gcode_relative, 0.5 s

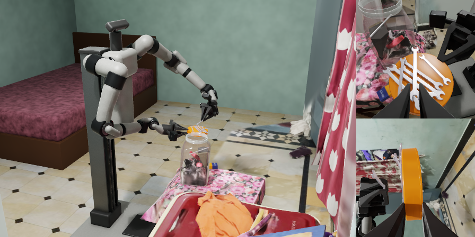R 308 143 186, 83 54 -16, -14 -8 -99, 20. L 381 217 240, -17 -87 -47, -98 19 0, 10. Camera 929 -1646 950, -33 88 -34, 94 35 0

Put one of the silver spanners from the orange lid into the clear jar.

T1 G91 G1 X0.0 Y0.0 Z0.0 A0.0 B0.0 C0.0 S5.7
T2 G91 G1 X2.0 Y-9.5 Z7.0 A2.1 B-0.6 C-0.4 S0.0
